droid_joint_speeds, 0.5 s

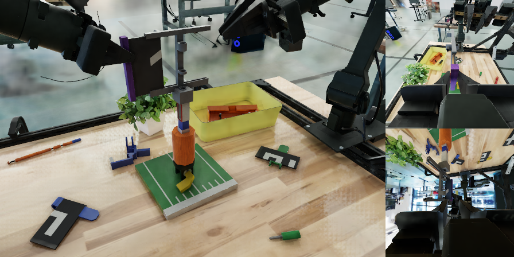R joints 14 68 65 -27 30 -165, -2 -88 331, 30 85 -43, -95 32 -1, 20. L joints 9 71 63 -21 3 1, 51 66 299, 7 -87 -49, -100 -9 2, 12. Camera -391 168 452, 75 -37 -55, -45 -89 0

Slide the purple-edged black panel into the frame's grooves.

[0.00, 0.00, 0.00, 0.00, 0.00, 0.00, 0.74, -0.01, 0.06, 0.05, 0.02, -0.01, 0.00, 1.00]
